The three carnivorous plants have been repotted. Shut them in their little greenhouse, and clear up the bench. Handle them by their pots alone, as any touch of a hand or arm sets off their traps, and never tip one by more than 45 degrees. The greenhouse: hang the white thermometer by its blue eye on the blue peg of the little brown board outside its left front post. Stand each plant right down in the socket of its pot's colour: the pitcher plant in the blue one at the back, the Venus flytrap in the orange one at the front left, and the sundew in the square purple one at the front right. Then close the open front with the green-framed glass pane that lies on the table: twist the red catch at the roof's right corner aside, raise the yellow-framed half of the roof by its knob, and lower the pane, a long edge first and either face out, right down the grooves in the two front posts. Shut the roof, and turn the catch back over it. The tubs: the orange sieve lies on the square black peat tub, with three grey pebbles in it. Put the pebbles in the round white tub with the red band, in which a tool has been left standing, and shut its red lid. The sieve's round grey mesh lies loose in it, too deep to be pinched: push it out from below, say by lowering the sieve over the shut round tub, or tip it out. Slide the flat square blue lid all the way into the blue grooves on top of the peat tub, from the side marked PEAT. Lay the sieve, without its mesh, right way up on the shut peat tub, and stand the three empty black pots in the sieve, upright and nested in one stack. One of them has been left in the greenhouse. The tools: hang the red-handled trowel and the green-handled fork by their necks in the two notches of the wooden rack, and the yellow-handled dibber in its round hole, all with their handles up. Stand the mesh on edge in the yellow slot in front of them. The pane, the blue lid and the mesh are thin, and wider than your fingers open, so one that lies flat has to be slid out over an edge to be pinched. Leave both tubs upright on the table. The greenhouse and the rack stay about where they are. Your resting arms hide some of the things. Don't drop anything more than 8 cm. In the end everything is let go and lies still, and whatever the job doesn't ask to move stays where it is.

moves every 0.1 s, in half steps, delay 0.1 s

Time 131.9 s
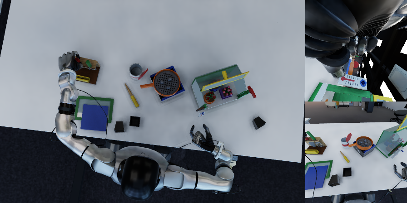C581 R555849275490493599600498510036e573819222 L429835344538590523460494591012e424809270

L500502500500500500527
L498502499500500500518
hold
hold
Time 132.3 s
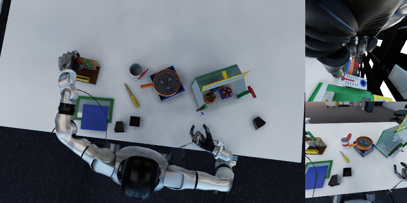C581 R555849275490493599600498510036e573819222 L429835344538590523460494591030e424809270

hold
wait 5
L498480499
L497460497
L499446498499500502500
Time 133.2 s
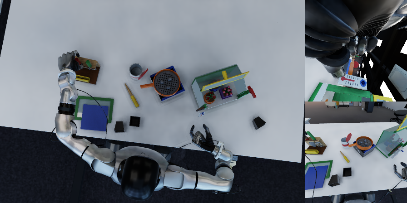C581 R555849275490493599600498510036e573819222 L429834344538590523460494592031e424809270

L499444498496500505500
L517444499495508517500
L530444496491516531500
L550458485491528539500
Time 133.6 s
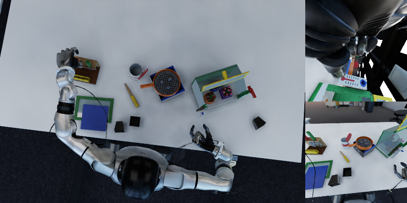C581 R555849275490493599600498510036e573819222 L431823344534592520464493593031e425804271

L564474475490536541500
L586502454492552541505
L602514442496562543505
L615538427499572539500
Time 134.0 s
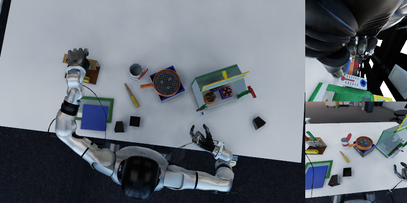C581 R555849275490493599600498510036e573819222 L442819339515598510489491599032e425800271

L623554421500576535500
L618566416504578530500
L618570416505578524500
L608578415506574521500
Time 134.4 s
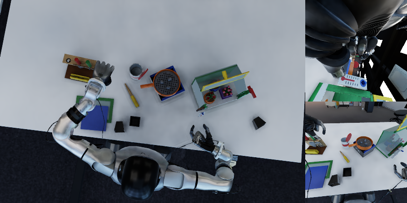C581 R555849275490493599600498510036e573819222 L462829325498600507535494594033e423802268

L603578418508572517500
L589576424504566514500
L576570433504560509500
L559562446502550507500
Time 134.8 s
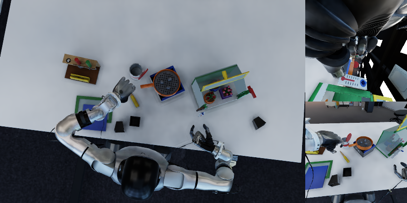C581 R555849275490493599600498510036e573819222 L479843310493599511570497571033e424807270

L548554456501542502500
L534540468500532500500
L521532479500522500500
L511516491500512500500
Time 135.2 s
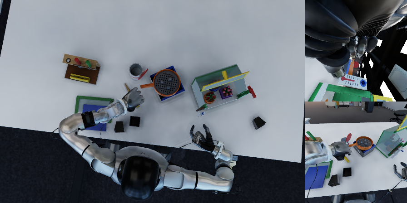C581 R555849275490493599600498510036e573819222 L487852303494599512585498553033e426812272

L508508494500506500500
L505502497
hold
hold
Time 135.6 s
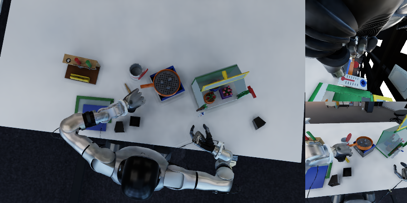C581 R555849275490493599600498510036e573819222 L487853302494599512587499550033e426813272

hold
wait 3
L500514500
L499530502
L499542502
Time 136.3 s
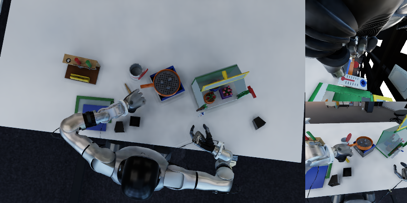C581 R555849275490493599600498510036e573819222 L488855302495599512587498549033e427813272

L499542504502498501500
L499536504
L498532506
L499520504
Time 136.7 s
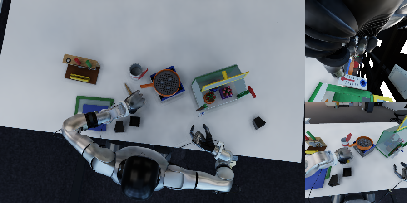C581 R555849275490493599600498510036e573819222 L488862302495599512587498550033e427817273

L497510503
L496510499498496501464
L494510498498496501464
L496506499498498501489
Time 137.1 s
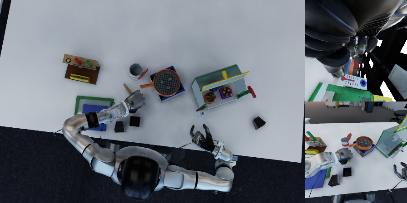C581 R555849275490493599600498510036e573819222 L488863303496599513587497550014e428818273

L497504497498500501489
L497504497498500501489
L497504497
L497504497
L497504497
L498502499
hold
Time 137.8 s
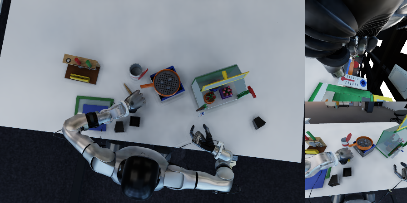C581 R555849275490493599600498510037e573819222 L488863303496599514587497550014e428818273

hold
L499480498
L499458498
L499444502500492494490
L506436508501486482490
L496432520501468467490
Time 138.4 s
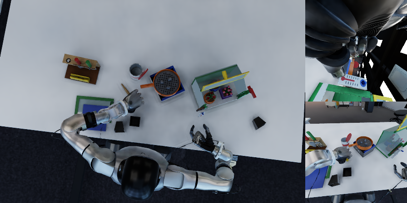C581 R555849275490493599600498510037e573819222 L486858303494599511585499553014e426815272

L487422530501452454490
L479412536504442445490
L471402542504438443490
L462394545509438442490
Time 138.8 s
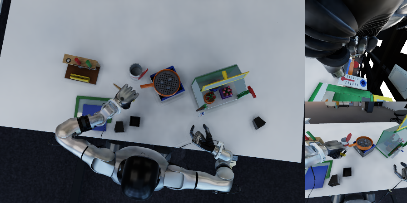C581 R555849275490493599600498510037e573819222 L482848307515598509563483576014e422812266

L454388549510438443490
L443386552513440441490
L433380558515438442490
L418380559517440440490
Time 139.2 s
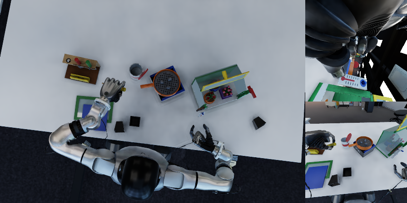C581 R555849275490493599600498510037e573819222 L473832315540589521522468592014e418809260

L406380564519440441490
L394388565522442440490e494524484
L387388567526444439490e499536498
L374412568524446438490
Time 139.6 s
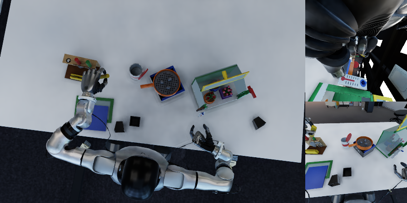C581 R555849275490493599600498510037e573819222 L457816325557570544477463590014e416809256

L366426567522448438490
L369454564518450437490
L374474561518454437490
L391500552513460441490
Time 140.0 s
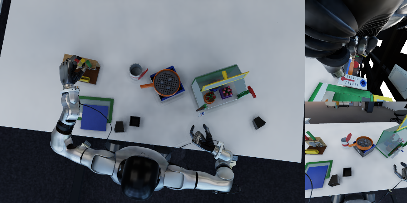C581 R555849275490493599600498510037e573819222 L435807337561541567438472573014e418817258

L406508544511466449490
L428510533508472459490
L440510526508476465490
L461508518505484474490
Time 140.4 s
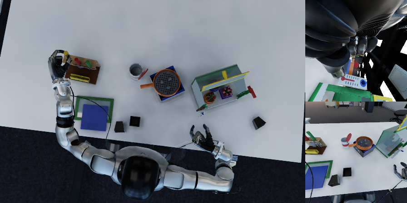C581 R555849275490493599600498510037e573819222 L420810345556520580419492559014e422823263

L471502512506488481490
L485494508505494491490
L494490505505496497490
L500486500
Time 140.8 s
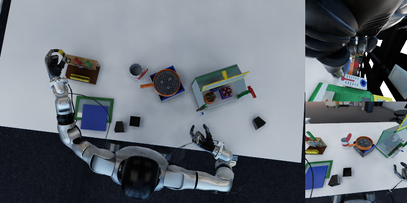C581 R555849275490493599600498510037e573819222 L415813347553514584415501553014e424824265

L502484501
L504484501
L504484501
L502486501
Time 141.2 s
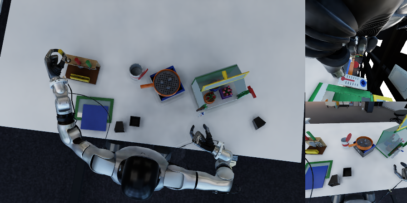C581 R555849275490493599600498510037e573819222 L415813347552514584415501553014e424824265

L502490499
L502494501
L500496500
hold
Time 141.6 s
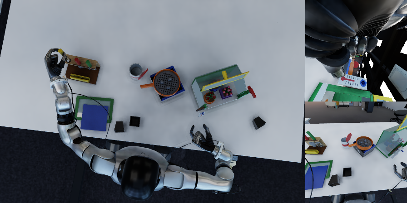C581 R555849275490493599600498510037e573819222 L416811347552513584415499553014e424824265

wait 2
L498504499502500501490
L496506499506500500490
L498508499508500500490
L498508499508500500490
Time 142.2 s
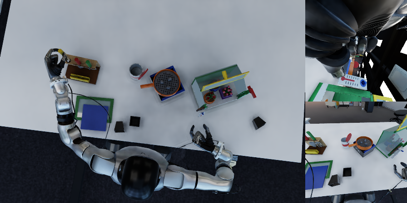C581 R555849275490493599600498510037e573819222 L416812347553511584415498553014e424825265

L498514501
L498520501
L498524499
L500526500
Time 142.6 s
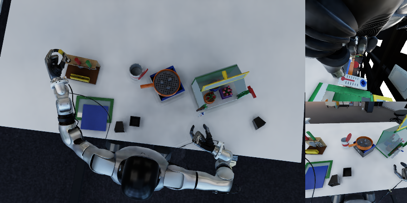C581 R555849275490493599600498510037e573819222 L415814347553508585415497553014e424827264

L500518500
L500512500
L500512500
L500512500
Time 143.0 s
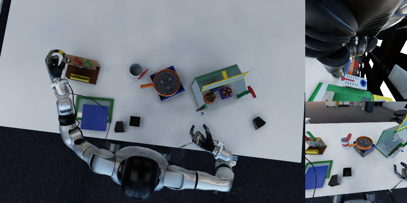C581 R555849275490493599600498510037e573819222 L415815347553507585415496553014e425828264

L500512500
L500512500
L500512500
L500512500
L500510500
L500500500
L500488500
L500480500
